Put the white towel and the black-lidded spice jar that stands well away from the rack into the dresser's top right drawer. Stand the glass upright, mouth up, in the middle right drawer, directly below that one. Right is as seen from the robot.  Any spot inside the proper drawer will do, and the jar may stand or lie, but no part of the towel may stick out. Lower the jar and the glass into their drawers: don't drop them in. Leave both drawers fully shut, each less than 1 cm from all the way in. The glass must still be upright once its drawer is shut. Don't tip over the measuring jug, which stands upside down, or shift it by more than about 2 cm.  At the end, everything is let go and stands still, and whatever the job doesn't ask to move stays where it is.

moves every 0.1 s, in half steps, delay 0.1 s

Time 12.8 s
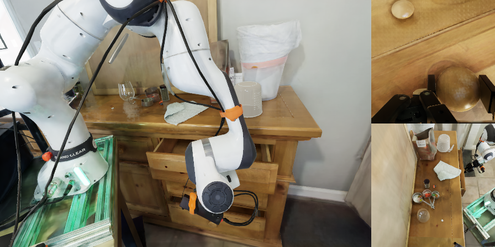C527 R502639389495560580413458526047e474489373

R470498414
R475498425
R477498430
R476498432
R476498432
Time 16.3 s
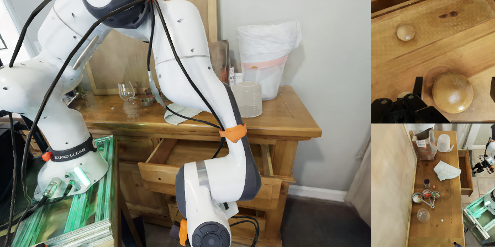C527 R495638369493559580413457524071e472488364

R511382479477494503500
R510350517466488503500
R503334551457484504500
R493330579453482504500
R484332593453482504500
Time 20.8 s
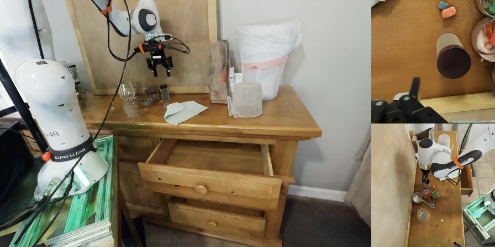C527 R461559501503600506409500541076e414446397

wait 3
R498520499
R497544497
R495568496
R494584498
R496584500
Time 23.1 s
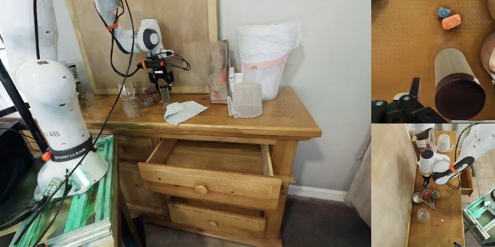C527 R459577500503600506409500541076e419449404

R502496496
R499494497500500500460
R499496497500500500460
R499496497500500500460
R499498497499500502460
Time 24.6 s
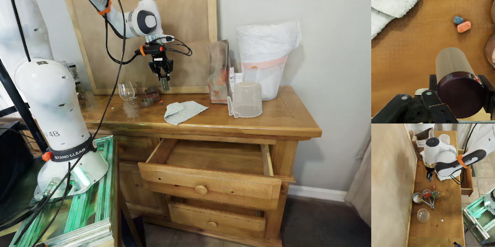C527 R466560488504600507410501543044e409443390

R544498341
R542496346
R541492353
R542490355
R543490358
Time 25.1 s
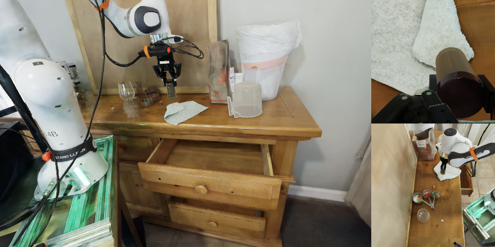C527 R476561458503600504410500543044e402441378

R544490360
R546490361504496500490
R549490360
R553492360
R558494359502494496490
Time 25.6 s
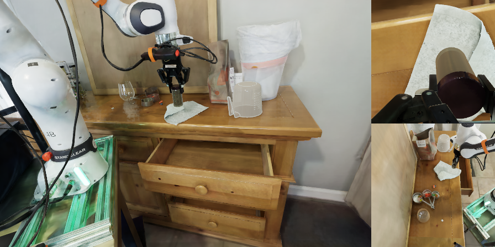C527 R484561431501600506410498544044e396441369

R567502363500494496490
R574508366499494497490
R588522376499494497490
R600532383500494496490
R614550396497494497490
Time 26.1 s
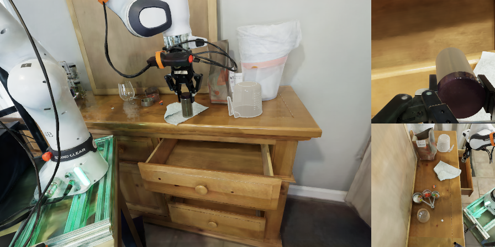C527 R495564406502600508410498544044e397442367

R626562403496494498490
R634580417496494500490
R638596427496496500490
R627618444496496500490
R616636455496496500490
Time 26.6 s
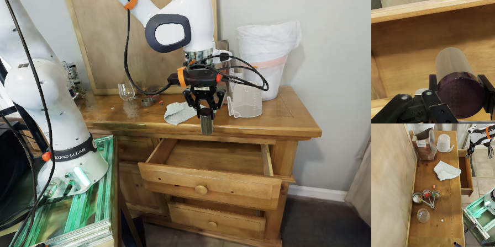C527 R512576390503600508410499543044e415443373

R594652472496494500490
R576662484496494500490
R559668498496494500490
R548670509
R542662513
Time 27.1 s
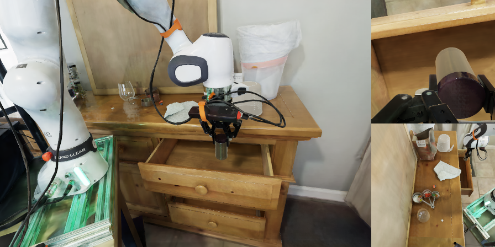C527 R520603387502600506410500543044e439453384

R538652513
R537634511
R535618510e595588496
R533598509e578576489
R531582508
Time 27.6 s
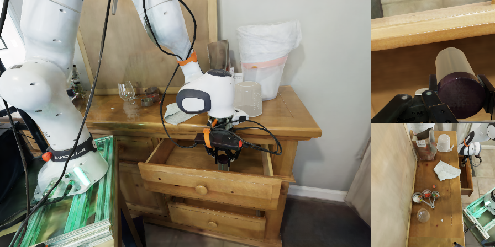C527 R521625389502600505409500542044e456466389

R529566508
R527556509
R524550510
R521548511
R520548510
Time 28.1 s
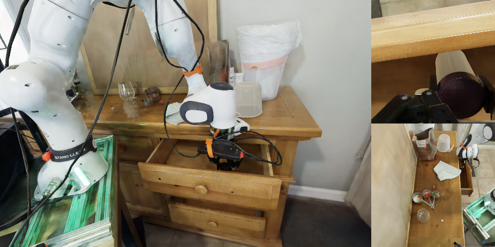C527 R523633389502600504409500542044e462473389

R518548509
R518540508
R518532508
R517524507
R517518507
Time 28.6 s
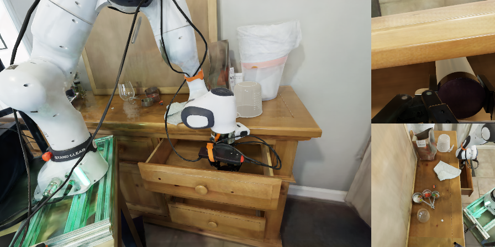C527 R523637390502600504409500542044e465476389

R517516507
R513516505
R510514502
R504510502
R498508499
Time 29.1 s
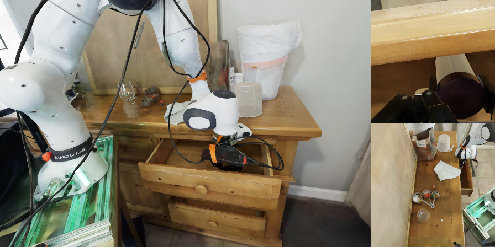C527 R526638391503600506409500541044e466477388

R496508500
R494508500
R494508500
R494508500
R494508500
R494508500
R494508500
R494508500
R494508500499500502520
R494506500499500502520
R494506500499500502520
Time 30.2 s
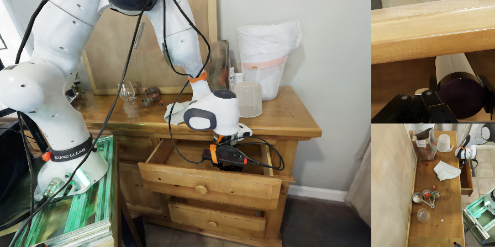C527 R526638391503600506409500541048e466478387

R496504500500500500514
R502496501500500500505
R506490502
R506486502
R502488501
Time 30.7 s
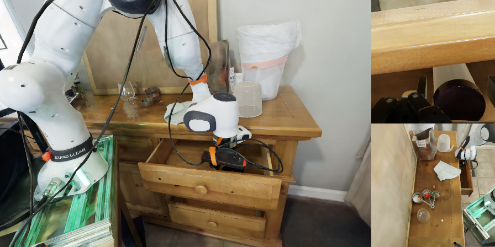C527 R525640390503600506409500541064e467479388

R497490501
R494490500
R494490500
R494492500
R492492499
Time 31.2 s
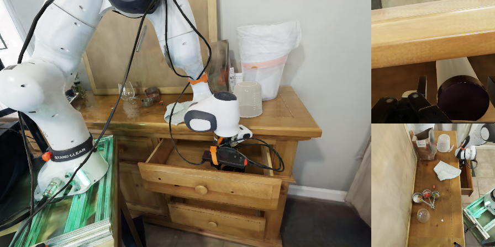C527 R526639391503600506409500541064e467479388

R490496498
R490496498
R492498499
R496498498
hold
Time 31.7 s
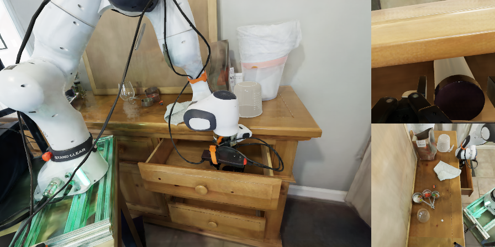C527 R525639390502600507409499541064e466478388

hold
hold
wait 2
R501474498
R500446496
R497404492
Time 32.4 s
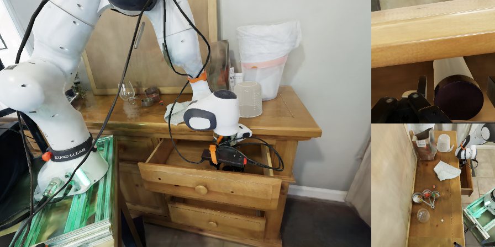C527 R525637390502600506409499541064e464475388

R494370489
R487348490
R480338492
R461342501
R447348508
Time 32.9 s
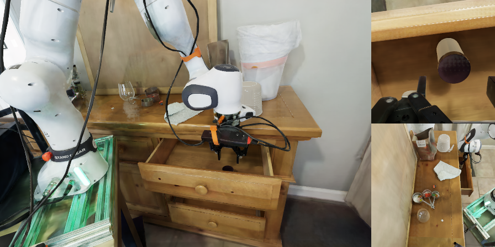C527 R526615388502600507409499540064e452462387

R430358519
R422364526
R418368531
R417368533
R419376549500508496500
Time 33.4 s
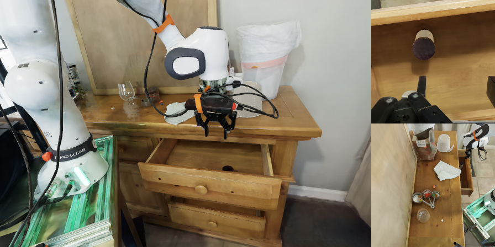C527 R513589393500600506408498540064e426446380

R422384563500512496500
R429410590497524497500
R436434608494532498500
R448458617492536499500
R458476619490538498500
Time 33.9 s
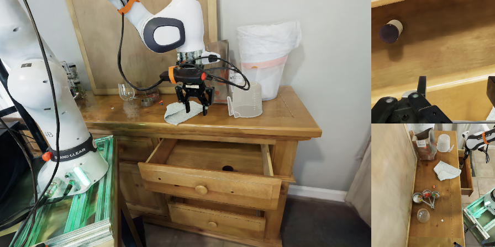C527 R498573410500600506415497552064e407441373

R471488607490536498500
R480492596492532499500
R491492579492528499500
R500492569494524500500
R509494556494520498500
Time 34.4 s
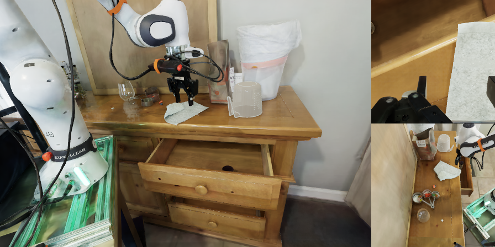C527 R489571427499600502425498566064e404441375

R515496547494516498500
R519500532496510498500
R523500523496506498500
R525502517
R524502514
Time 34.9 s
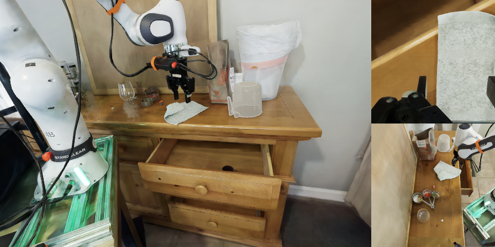C527 R487570432499600501430498571064e405441376

R524502514
R524500514
R523500512
R517502507
R511502500
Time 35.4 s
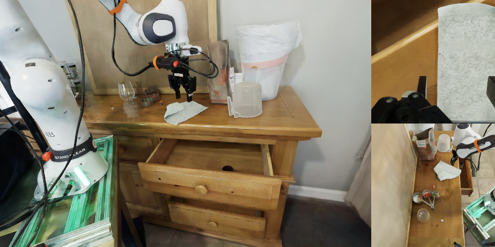C527 R489570434500600501430499572064e406441377

R506502496
R500500494
R498498495
R497496497
R496496498
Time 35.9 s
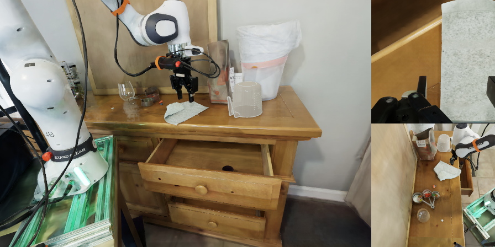C527 R491571434500600500431500572064e408442379

R496496498
R496496498
R496496498
R496496498
R496496498
R495524496
R495554496
R495576496
R501590498
R506586502
R509576504
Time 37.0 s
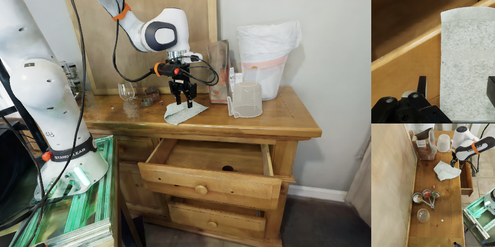C527 R488579432499600499430500572064e411442381

R510564506
R512554507
R512548507
R510546506
R510536506
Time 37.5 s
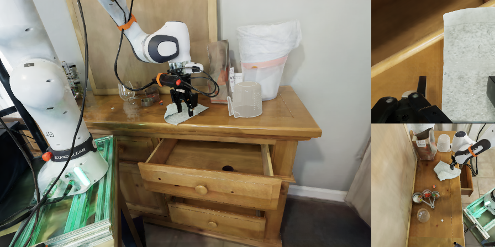C527 R489587432498600499430500572064e417443384

R508528506
R508522506
R508516506
R508516506
R508516506
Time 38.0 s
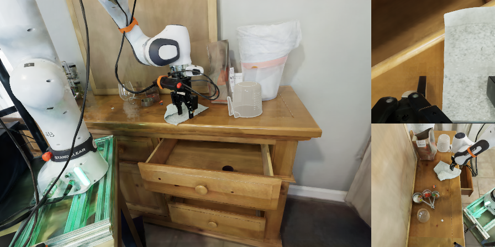C527 R489589433499600499430500572064e419444386

R507516503
R504512502
R502506501
hold
hold
